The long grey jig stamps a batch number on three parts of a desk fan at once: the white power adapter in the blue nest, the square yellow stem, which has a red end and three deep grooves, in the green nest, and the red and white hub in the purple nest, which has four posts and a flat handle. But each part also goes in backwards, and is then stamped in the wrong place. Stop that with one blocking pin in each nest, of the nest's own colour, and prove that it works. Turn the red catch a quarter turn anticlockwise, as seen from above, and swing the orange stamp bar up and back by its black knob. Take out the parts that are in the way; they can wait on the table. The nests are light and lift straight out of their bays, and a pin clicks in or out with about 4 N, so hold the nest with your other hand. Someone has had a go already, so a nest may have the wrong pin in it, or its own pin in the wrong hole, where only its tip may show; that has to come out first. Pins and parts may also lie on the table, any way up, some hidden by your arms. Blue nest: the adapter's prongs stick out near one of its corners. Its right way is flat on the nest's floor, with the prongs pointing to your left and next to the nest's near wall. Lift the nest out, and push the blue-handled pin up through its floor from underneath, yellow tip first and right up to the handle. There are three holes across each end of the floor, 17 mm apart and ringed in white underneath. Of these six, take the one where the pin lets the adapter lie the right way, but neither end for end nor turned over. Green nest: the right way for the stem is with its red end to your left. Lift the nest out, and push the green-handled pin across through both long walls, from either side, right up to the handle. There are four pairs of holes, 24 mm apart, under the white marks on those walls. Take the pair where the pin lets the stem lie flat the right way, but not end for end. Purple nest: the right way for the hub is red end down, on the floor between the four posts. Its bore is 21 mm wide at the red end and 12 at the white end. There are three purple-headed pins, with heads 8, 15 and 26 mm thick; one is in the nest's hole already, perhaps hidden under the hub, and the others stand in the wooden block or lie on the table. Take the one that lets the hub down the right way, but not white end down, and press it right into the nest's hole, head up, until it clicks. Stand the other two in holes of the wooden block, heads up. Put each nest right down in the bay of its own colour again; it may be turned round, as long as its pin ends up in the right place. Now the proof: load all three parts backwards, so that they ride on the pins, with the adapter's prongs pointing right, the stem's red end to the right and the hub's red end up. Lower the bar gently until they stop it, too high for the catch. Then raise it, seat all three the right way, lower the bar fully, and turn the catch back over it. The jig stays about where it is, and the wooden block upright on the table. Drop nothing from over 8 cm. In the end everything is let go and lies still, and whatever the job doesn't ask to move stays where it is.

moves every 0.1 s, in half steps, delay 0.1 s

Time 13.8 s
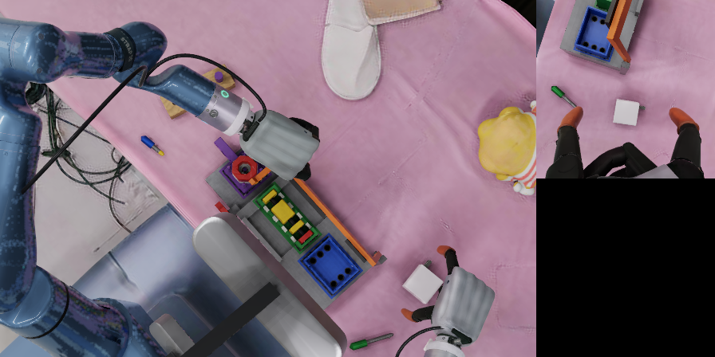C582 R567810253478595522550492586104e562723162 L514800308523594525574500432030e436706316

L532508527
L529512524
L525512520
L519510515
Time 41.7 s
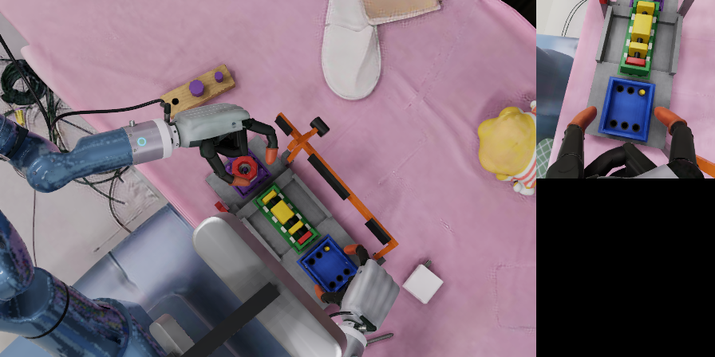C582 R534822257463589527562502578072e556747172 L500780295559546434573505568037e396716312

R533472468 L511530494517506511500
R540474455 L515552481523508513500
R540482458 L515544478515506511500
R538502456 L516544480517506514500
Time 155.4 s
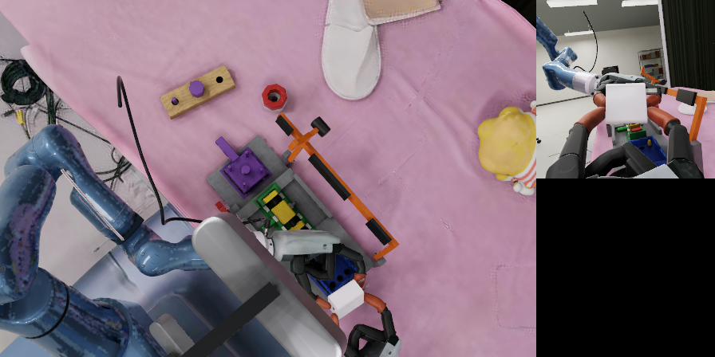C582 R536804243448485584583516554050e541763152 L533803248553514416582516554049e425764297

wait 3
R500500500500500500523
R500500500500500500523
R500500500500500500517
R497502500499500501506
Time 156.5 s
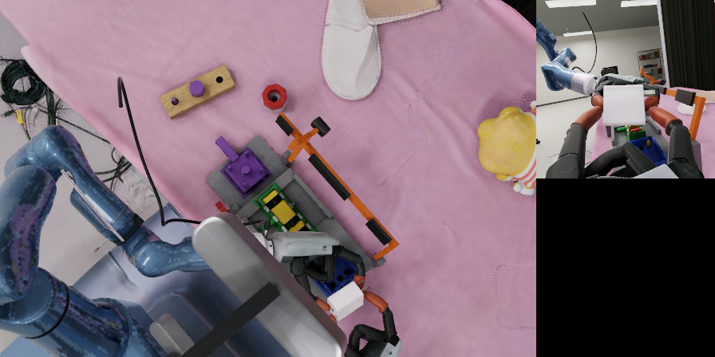C582 R536804242448485584583516554059e541763151 L533803248552514416583516554049e426763298

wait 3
R508502488 L500502503513508498490
R516504474 L499502504527516498490
R521508465 L499506507534520496490
R520508464 L499506507532520495490
R516482463 L499510507534520496490
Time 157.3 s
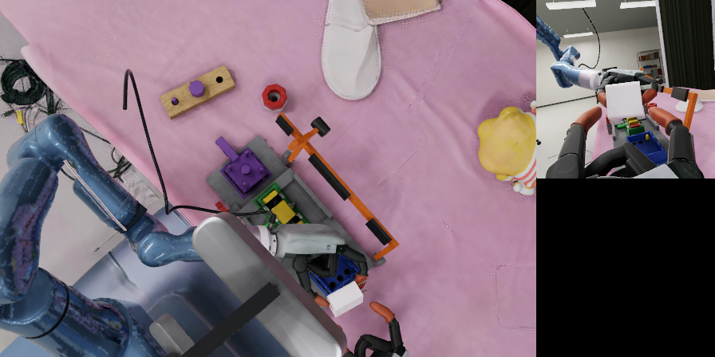C582 R540805237449484584583517554059e542760149 L532804249543530415589503546049e428759301

R516454460 L499510507532520497490
R512462473 L499506504520512499490
R505462477 L497508506521512498490
R496448477 L497510506530518498490
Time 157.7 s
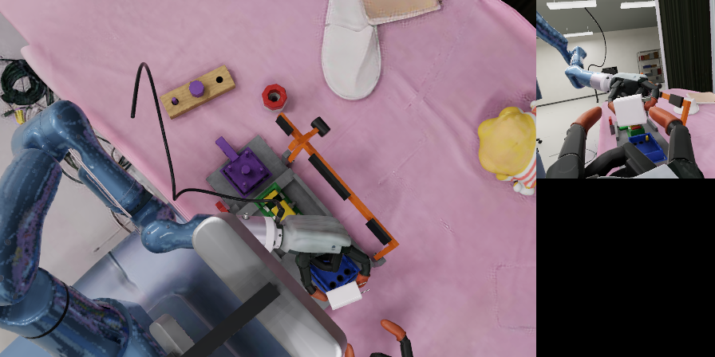C582 R542797231448485584583516554059e545754145 L532805250535544417593494536049e431754305

R501462484 L497510509534520496490
R503488494 L496510510532520497490
L496512510534520496490
L498510511534520496490
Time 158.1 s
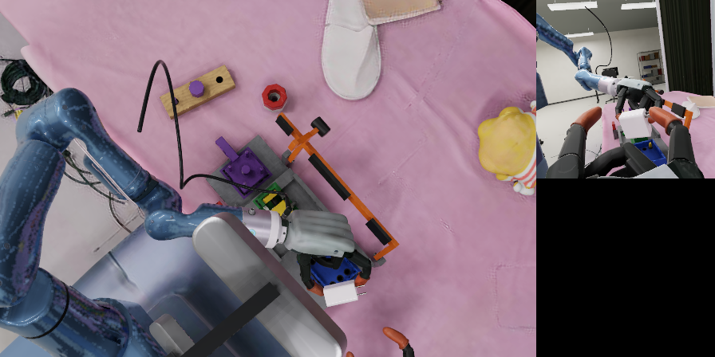C582 R542792229448485584583516554059e547750143 L532807252525562426597484520049e434749308

L497512509532520497490e527464515
L499510510532520497490
L499510513534520496490
L499510513534520496490
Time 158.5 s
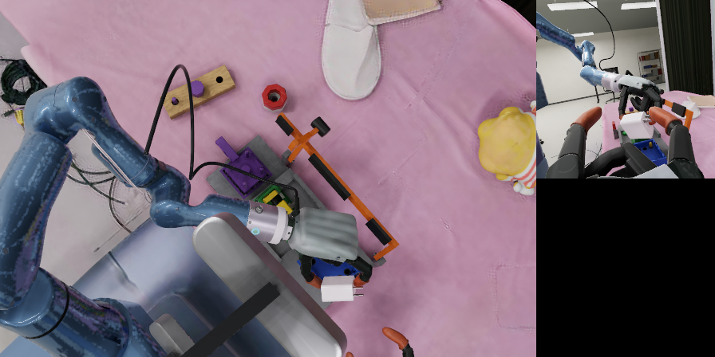C582 R542792229448485584583516554059e547750143 L532808254518577439598479502049e439742310

L498512511535520497490
L498512511534518496490
L497510509531518496490
L496510507532520497490
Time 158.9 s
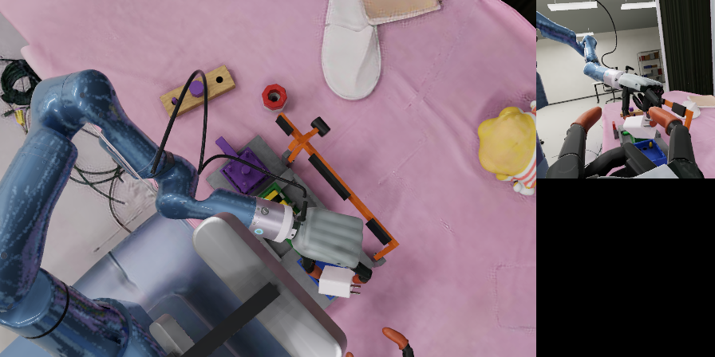C582 R542793229448485584583516554059e547750143 L531810256513590458596478483049e443737311

L497510509532520497490
L497510509532520497490
L497510509532520497490
L497510509531520496490
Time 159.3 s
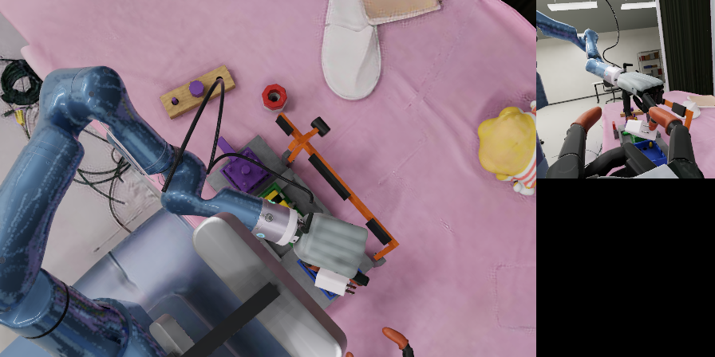C582 R542793229448485584583516554059e547750143 L531812258511597479592482464049e448732311

L497512509532518497490
L497512509532518497490
L497510506530518498490
L497512509532520497490
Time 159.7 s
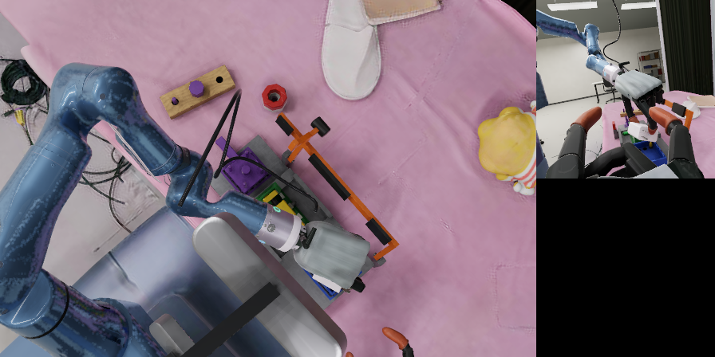C582 R542792229448485584583516554059e547750143 L531814260512599500585489449049e453727310

L497512509532520497490
L499510507532518497490
L497510506531518496490
L499510504531518496490
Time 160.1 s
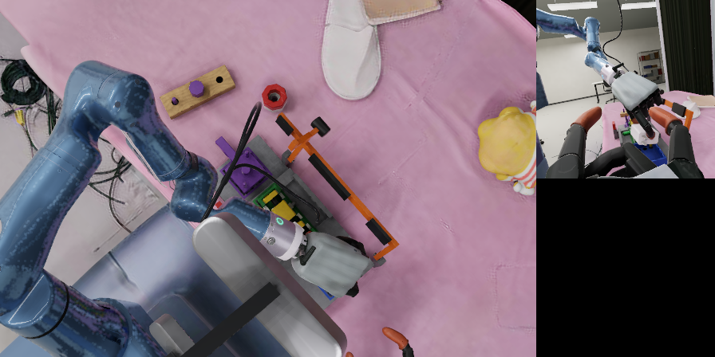C582 R542792229448485584583516554059e547750143 L530816261517596522577501436049e458723307

L499508504518510498490
L500508500517510499490
L499512504527516498490
L499508499517512499490
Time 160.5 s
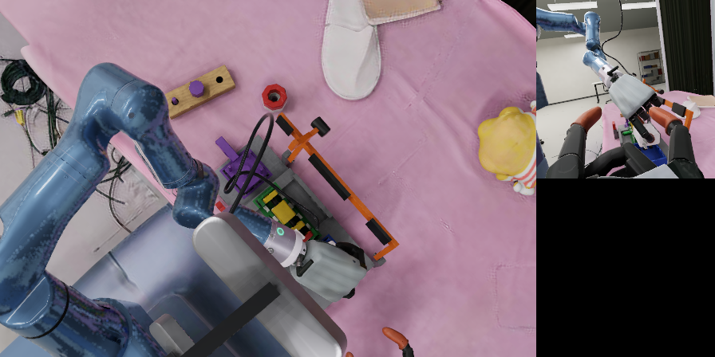C582 R542792229448485584583516554059e547750143 L531818262522591536570511429049e463720304

L497508500517510499490
L500510503528516496490
L497510497518510498490
L499504499
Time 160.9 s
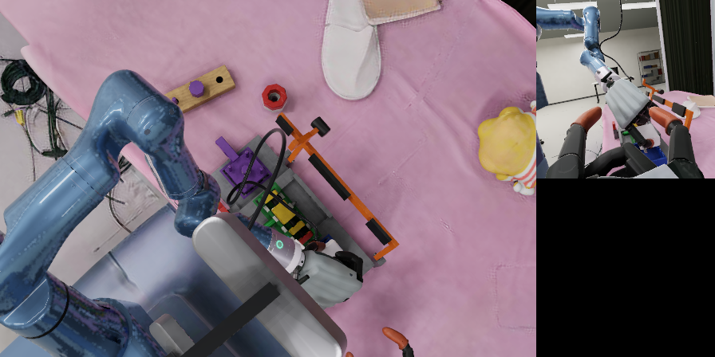C582 R542792229448485584583516554059e547750143 L530819262527585546564520426049e467719300

hold
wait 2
L500504500
L500506500501502501490
L500510500
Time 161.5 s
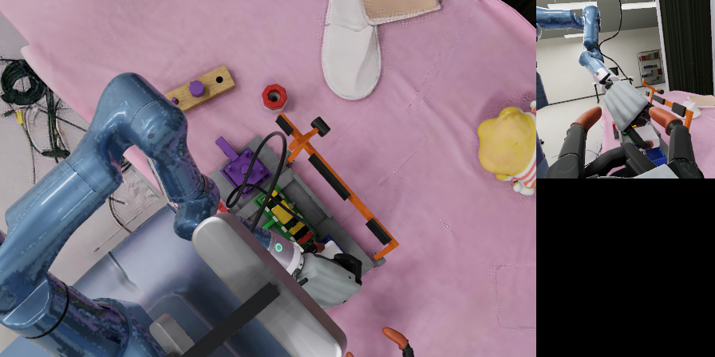C582 R542792229448485584583516554059e547750143 L530820262526585546564521426049e468719299

L500512500
L499516501
L499516501
L499512501
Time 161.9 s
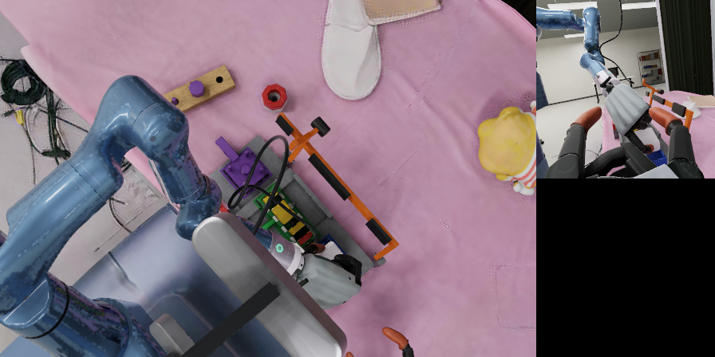C582 R542792229448485584583516554059e547750143 L530822262526584547564521426049e468721299

L499508501
L500508503
L499508501
L499506501
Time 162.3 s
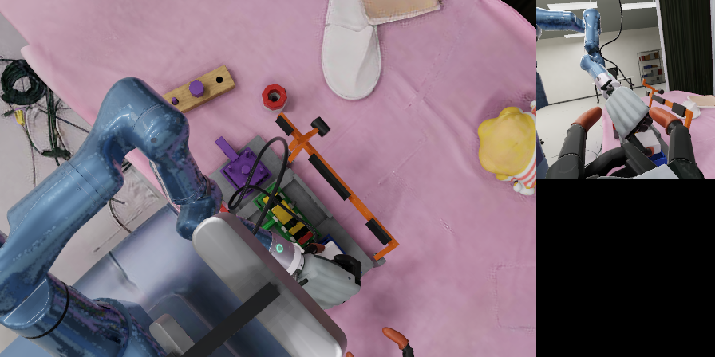C582 R542792229448485584583516554059e547750143 L530824262527584547564521426049e468722299

hold
hold
hold
L499502501500500500523
L499502501500500500523
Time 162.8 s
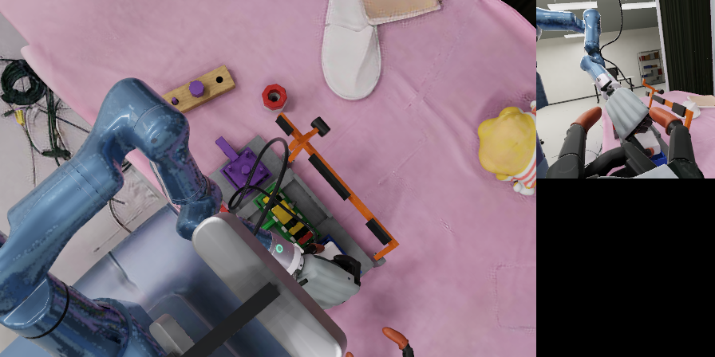C582 R542792229448485584583516554059e547750143 L530824262527584547564521426049e468722299

L500500500500500500517
L500500500500500500505
hold
hold
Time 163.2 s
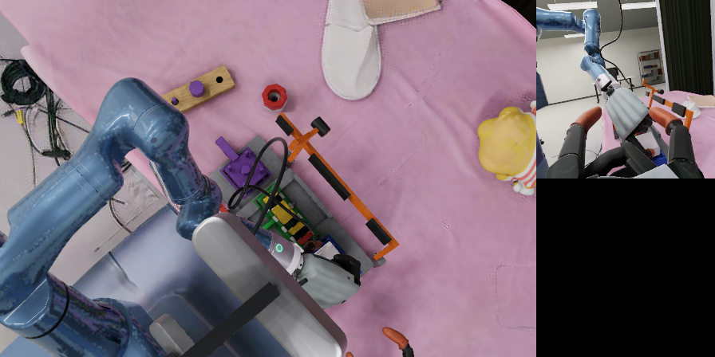C582 R542792229448485584583516554059e547750143 L530824262527584547564521426058e468722299

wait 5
L496486493
L491470483
L492462514497496503495
L493462551492490506495
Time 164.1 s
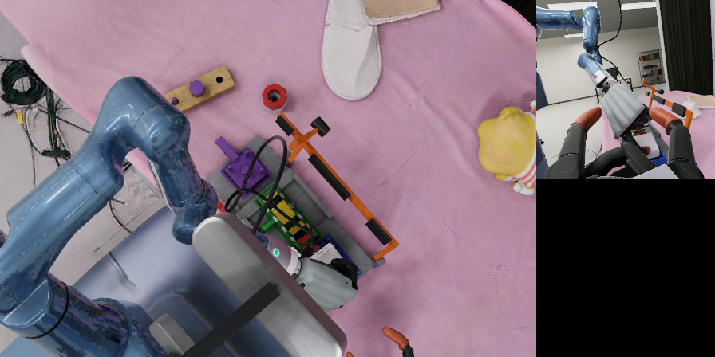C582 R542792229448485584583516554059e547750143 L528820261525586545564521426058e467718300

L494464568492488506500
L487448567497480503500
L483428571500470500500
L483420574497464497500
